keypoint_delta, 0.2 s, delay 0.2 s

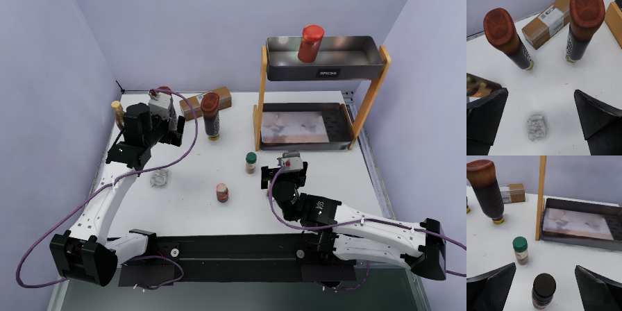R 148 734 389, -9 20 98, 99 -7 10, 81. L -214 685 524, 21 40 89, 95 13 -29, 95. Camera 949, 0 86 51, 100 0 0

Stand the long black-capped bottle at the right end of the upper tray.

R490549492537449520529464489
